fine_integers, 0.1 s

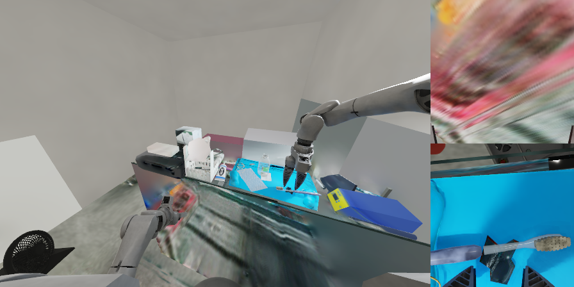R 382 -371 28, 0 0 -100, 45 89 0, 42. L 391 259 -204, 65 0 -76, 0 -100 0, 119. Base. Camera -110 24 490, 91 0 -41, 0 -100 0
38245,-37052,2753,7296,30533,-5,4156,39113,25862,-20364,-29410,-10,-10929,11922,0,0,0

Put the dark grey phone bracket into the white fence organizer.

38193,-37022,2427,7297,30534,-5,4244,39105,25858,-20355,-29416,-9,-10905,11916,-6,2,-6
